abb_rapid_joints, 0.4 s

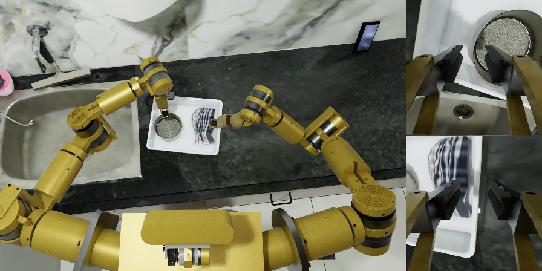R joints -44 80 51 -97 31 109 67, 419 -95 67, 26 19 -95, -6 -97 -22, 39. L joints 12 96 -17 -42 -68 95 11, 486 132 56, -1 0 -100, -95 -30 1, 32. Camera -34 -29 1328, 31 0 -95, -1 -100 -1
T_ROB_R: MoveAbsJ [-43.5,80.3,50.6,-97.4,31.4,109.1,66.8], vmax, fine, tool0;
T_ROB_R: g_MoveTo 39.1;
T_ROB_L: MoveAbsJ [12.0,95.8,-17.4,-42.5,-68.0,94.5,11.1], vmax, fine, tool0;
T_ROB_L: g_MoveTo 32.2;

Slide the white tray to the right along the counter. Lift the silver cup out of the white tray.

T_ROB_R: MoveAbsJ [-44.5,80.3,50.0,-95.8,30.5,106.9,66.3], vmax, fine, tool0;
T_ROB_R: g_MoveTo 0.0;
T_ROB_L: MoveAbsJ [13.6,95.8,-16.8,-42.0,-67.3,92.9,11.5], vmax, fine, tool0;
T_ROB_L: g_MoveTo 0.0;
